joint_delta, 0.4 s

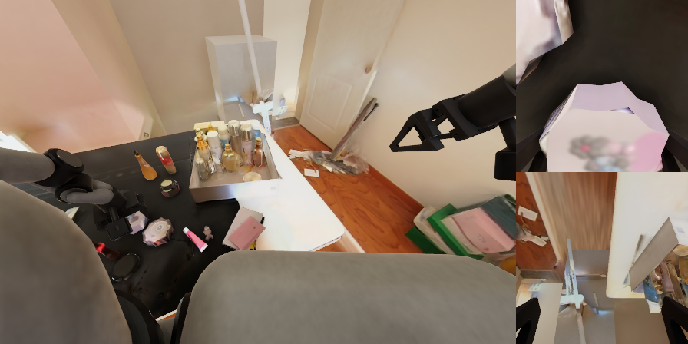R joints -67 114 -40 -143 -75 -59 4, 350 -250 313, 42 19 -89, -41 91 0, 89. L joints -80 72 -109 -73 -41 -42 -19, 314 461 20, 0 0 -100, -61 79 0, 75. Torso joints 582. Base. Camera 62 60 508, 70 1 -71, 2 -100 1

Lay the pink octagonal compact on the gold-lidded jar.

L402535498462557430406495 B500500500
